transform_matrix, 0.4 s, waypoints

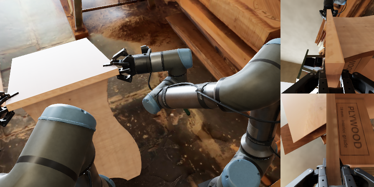R 519 29 717, 37 91 -21, -40 -4 -91, 27. L 495 371 716, 54 -81 -22, -42 -3 -91, 27. Camera -165 152 1417, 58 -22 -78, -35 -94 0
right matrix: 0.837 -0.404 0.370 0.519 -0.421 -0.042 0.906 0.029 -0.351 -0.914 -0.205 0.717; gripper: 0.027
left matrix: -0.729 -0.416 0.544 0.495 -0.586 -0.029 -0.809 0.371 0.352 -0.909 -0.222 0.716; gripper: 0.027

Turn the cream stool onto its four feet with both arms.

right matrix: 0.893 -0.198 0.403 0.373 -0.416 -0.026 0.909 0.018 -0.170 -0.980 -0.106 0.655; gripper: 0.000
left matrix: -0.784 -0.207 0.585 0.347 -0.595 -0.014 -0.804 0.358 0.175 -0.978 -0.112 0.659; gripper: 0.000
